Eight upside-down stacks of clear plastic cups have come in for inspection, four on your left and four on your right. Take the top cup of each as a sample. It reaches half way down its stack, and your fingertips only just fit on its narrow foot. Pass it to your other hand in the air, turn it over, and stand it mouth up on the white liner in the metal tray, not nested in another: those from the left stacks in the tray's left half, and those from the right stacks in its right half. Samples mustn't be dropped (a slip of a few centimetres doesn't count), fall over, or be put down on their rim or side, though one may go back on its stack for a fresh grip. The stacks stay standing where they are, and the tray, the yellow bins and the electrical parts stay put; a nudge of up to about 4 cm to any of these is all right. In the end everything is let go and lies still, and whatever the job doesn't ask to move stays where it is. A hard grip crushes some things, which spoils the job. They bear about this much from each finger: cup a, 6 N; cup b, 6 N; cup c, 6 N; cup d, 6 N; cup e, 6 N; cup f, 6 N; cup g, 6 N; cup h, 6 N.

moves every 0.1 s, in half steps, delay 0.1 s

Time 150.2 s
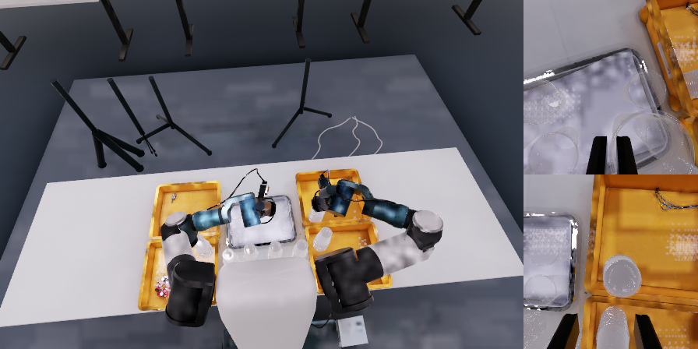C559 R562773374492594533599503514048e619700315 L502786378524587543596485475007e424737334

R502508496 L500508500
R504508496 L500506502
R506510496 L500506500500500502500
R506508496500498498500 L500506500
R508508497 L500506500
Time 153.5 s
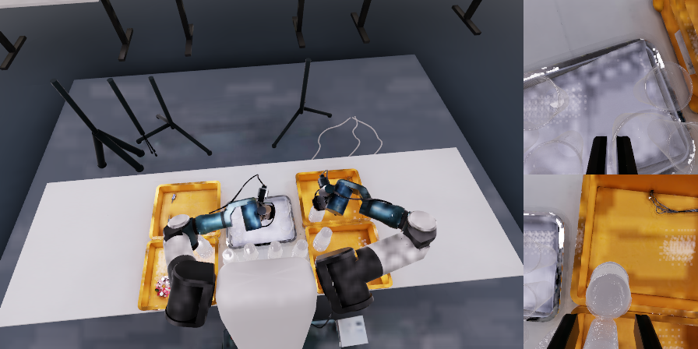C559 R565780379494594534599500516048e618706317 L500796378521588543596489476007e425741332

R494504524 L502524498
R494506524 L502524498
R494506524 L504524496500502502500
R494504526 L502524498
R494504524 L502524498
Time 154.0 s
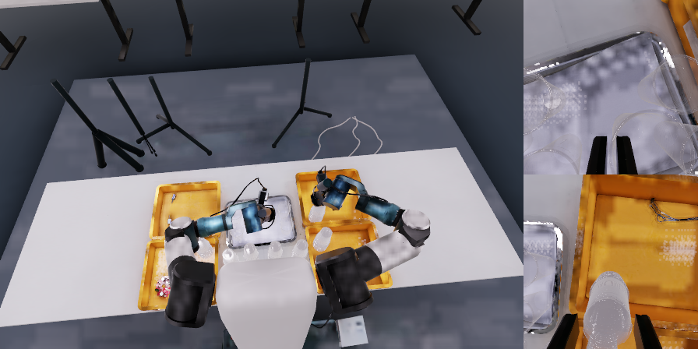C559 R564782385494594534599500516048e615711321 L501803378521588543596490475007e426743331

R494506520 L502524498
R497504512 L504514496
R498506504 L502512498
R498510502 L502514500
R498512500 L502516498
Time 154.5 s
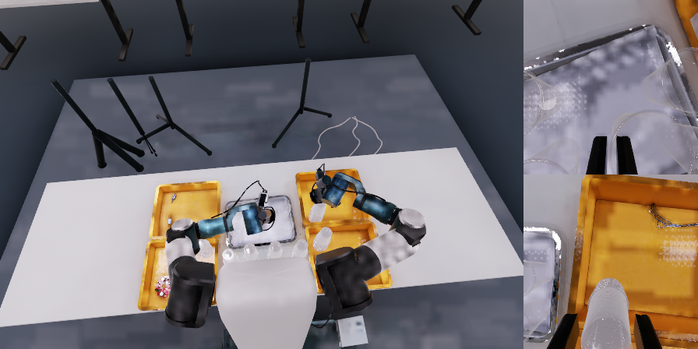C559 R564783388494594534599500516048e614714322 L500807378520588543596490475007e427745330

R500514498 L504514498
R498514496 L504512498
R498510496 L502508498
R498504498 L502504498
hold
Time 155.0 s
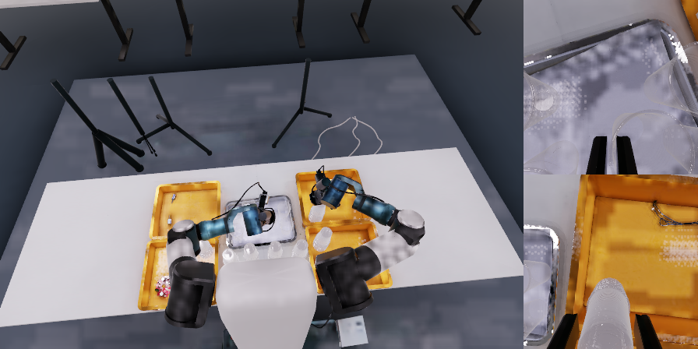C559 R564786387494594534599500516048e614715322 L500810378521588543596490475007e427745329

R498502500500500498495 L502502498500500500513
R498502500500500498495 L502502498500500500513
L502500498500500500508
hold
hold
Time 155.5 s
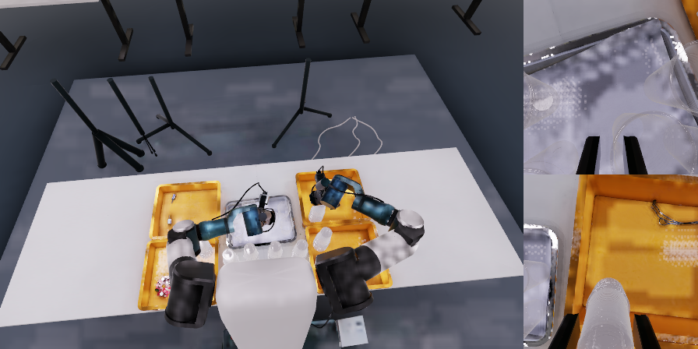C559 R564786387495594534599499516046e613715322 L501810378520588543596490475019e427745329

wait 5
R500488500 L502488500
R500478500 L502478500
R502470502 L500472502
R502470502 L496472504
R502480504 L498482504
R502492504 L498492504
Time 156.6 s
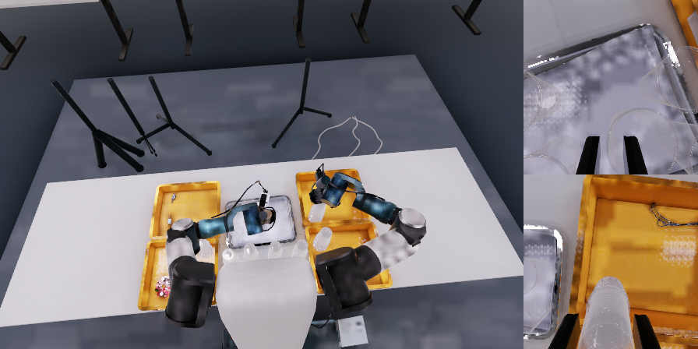C559 R563781387495594534599500516046e614713322 L501805378521588543596490475019e427744330

R504498502 Le498506494
R504498502 Le500506494
R504498502
R504498500
hold
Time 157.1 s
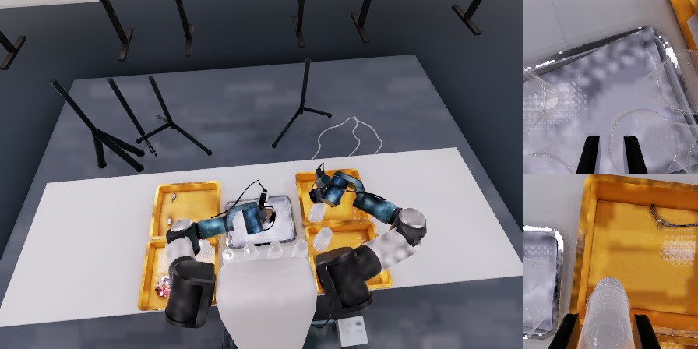C559 R563781387495594534599500516046e614712322 L501805378520588543596490475019e427745330

hold
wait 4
R500482500 L500484500
R498466500 L500466500
R498432504 L500432502
R498408504 L500410504
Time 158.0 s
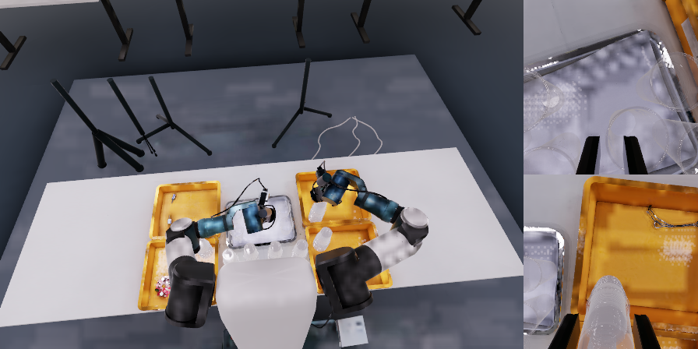C559 R564776387495594533599500516046e614710322 L501800377520588543596490475019e426743331

R499410508 L502412506
R500424504502500502500 L500426504
R494458500499502510500 L500456502499498490500
R490482499499504516500 L504476504497498482500
R488500495496506526500 L500488502494498473500
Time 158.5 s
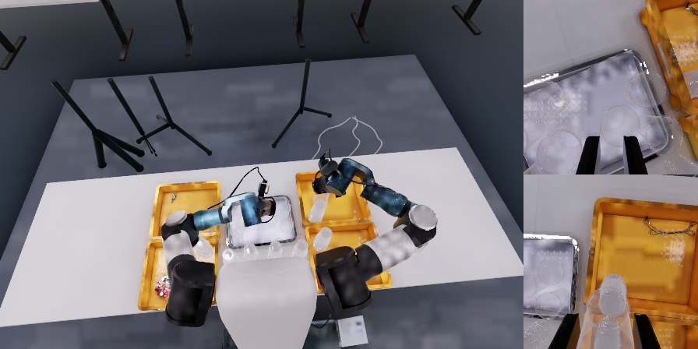C559 R562759387490594533599505515046e616701321 L502783378525587543596485475019e424737334

R487500493495508534500 L504486500493498465500
R487500493495510536500 L502488502491496465500e461524463
R487500493495510536500e515498467 L502488500491498465500e467524461
R487502491497510536500e515502467 L502486500491498463500
R487502491497510536500 L502486502493496463500
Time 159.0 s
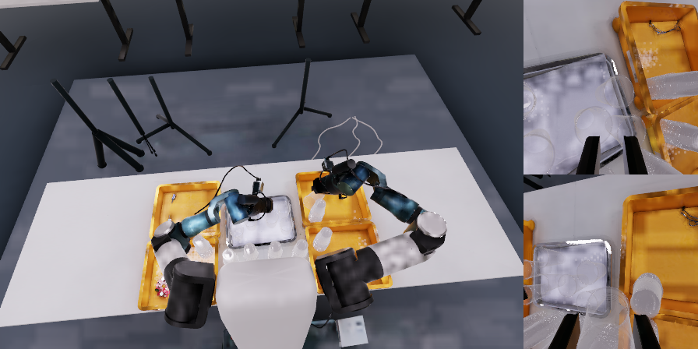C559 R557758385460586532591540507046e620699313 L504778377553577536585451478019e414742325

R487504491497508536500 L502488502493496463500
R487502493497508536500 L500490500491498465500
R487504491497510536500 L500490502491496465500
R485502493497510538500 L502488504491496465500
R485502491499510538500 L500490502491496465500
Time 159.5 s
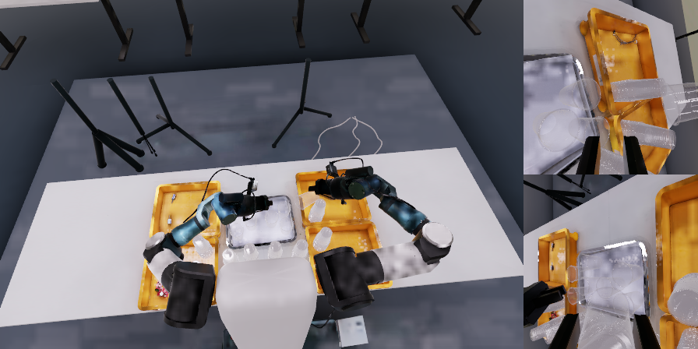C559 R552758383436569534574568501046e622705305 L506774377576557532563424484019e409746317

R485500493501510538500 L500488504491496465500
R483502493499508538500 L502490502491498465500
R482500495499510538500 L502488504491496463500
R483498493501510538500 L504488502489496463500
R485498493503508538500 L504488502489496463500
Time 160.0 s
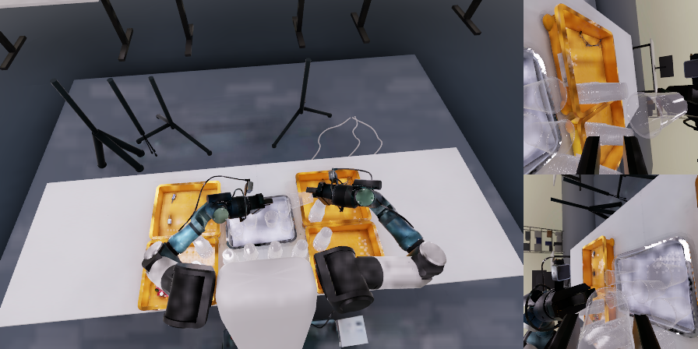C559 R547757381419543540546589497046e621722296 L507770377590531530535407491019e408751310

R490500495500506524500 L502492502494498479500
R492498495501506518500 L502494502495498486500
R488492495502504520500 L504486502495498482500e525524482
R487494493502504522500 L504488500494498479500
R490494497501504516500 L502490502495498484500
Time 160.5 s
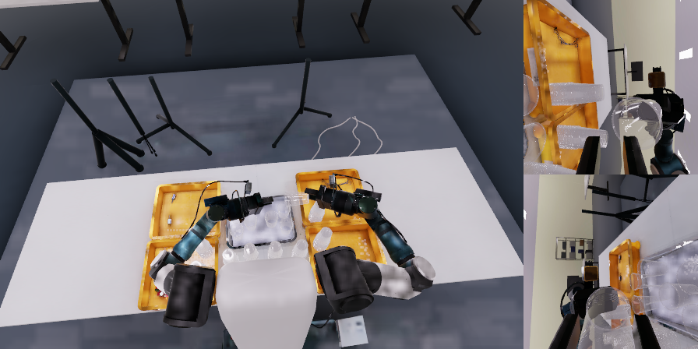C559 R544756379414525544527596498046e615735289 L508766377594514530517401496019e414757304

R484488495502506524500 L506482502494498475500
R477480490505508535500 L510472501493500467500
R477484488503506532500 L510474501490498469500
R481484490504506526500 L508478503492498473500
R490490495503504516500 L504488500495500484500
